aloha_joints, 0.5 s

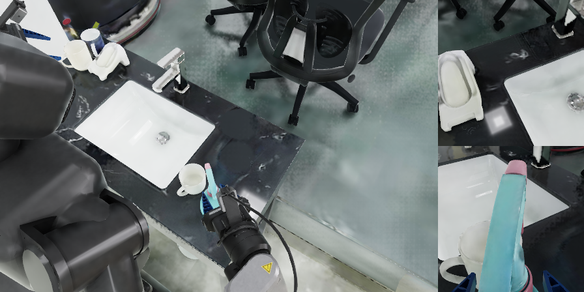R joints 25 -37 -26 -115 66 -73 9, 262 -236 132, 47 81 -35, 87 -50 0, 48. L joints 17 51 54 -121 -85 -78 -65, 335 410 258, 74 -32 -59, -39 -92 1, 101. Camera 2 -434 900, 43 30 -85, 56 -83 -1
[0.305, 0.891, 0.948, -2.120, -1.489, -1.361, -1.138, 1.00, 0.441, -0.646, -0.459, -2.002, 1.154, -1.282, 0.150, 0.47]

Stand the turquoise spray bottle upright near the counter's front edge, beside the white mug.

[0.305, 0.891, 0.948, -2.120, -1.489, -1.361, -1.138, 1.00, 0.537, -0.735, -0.589, -1.906, 0.970, -1.386, 0.047, 0.72]
